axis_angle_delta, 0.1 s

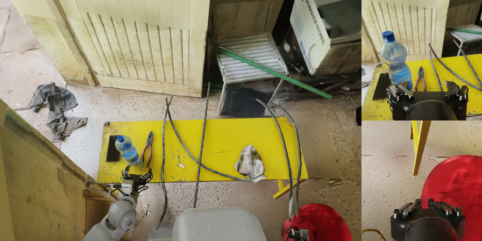R 187 -596 281, 50 -17 -85, -8 -98 15, 13. L 419 214 766, 81 -10 -58, -13 -99 -2, 88. Camera 40 20 1912, 47 0 -88, -3 -100 -2

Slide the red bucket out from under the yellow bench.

right position: -0.2 0.3 0.4; rotation: -0.62 0.43 -0.66 0.1; gripper: 0.0
